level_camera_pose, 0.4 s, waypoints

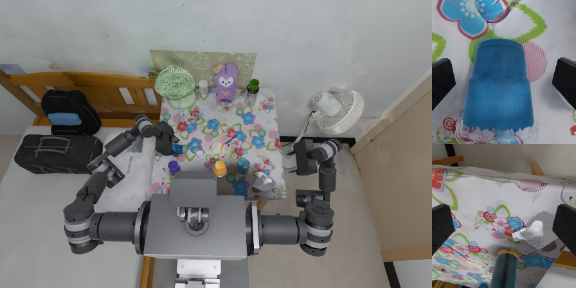R 404 1092 484, -25 95 18, 2 19 -98, 85. L -199 1151 599, 40 92 3, 5 1 -100, 86. Camera 1212, 2 88 48, 100 -2 0
R601773371475595518502519402085 L450788400540592503505501400086

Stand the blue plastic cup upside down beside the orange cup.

R601773371475595518502519402086 L454784399489599513501513401075
